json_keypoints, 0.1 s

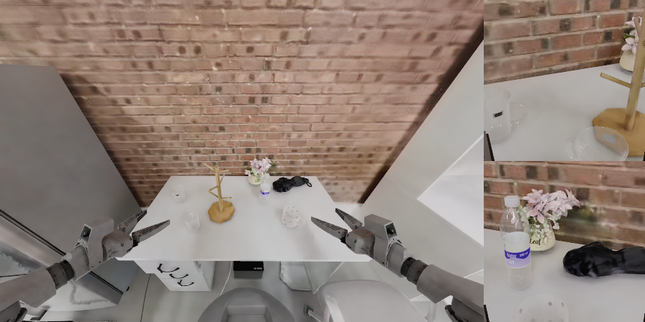R 402 -330 220, 88 29 -37, 31 -95 0, 119. L 399 381 220, 86 -35 -37, -37 -93 0, 119. Base. Camera 51 26 721, 84 -1 -54, -1 -100 0
{"right": {"points": [296.2, -364.4, 264.5, 380.7, -264.1, 219.7, 423.6, -396.2, 220.0]}, "left": {"points": [295.5, 422.3, 264.8, 372.8, 316.1, 220.2, 424.6, 445.1, 219.8]}, "base": [0.0, 0.0, 0.000]}

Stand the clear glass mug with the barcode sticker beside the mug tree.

{"right": {"points": [296.2, -364.4, 264.7, 380.8, -264.3, 219.7, 423.5, -396.3, 220.1]}, "left": {"points": [295.7, 422.2, 264.8, 373.0, 316.2, 220.1, 424.8, 445.1, 219.8]}, "base": [9.8, -2.6, 0.000]}
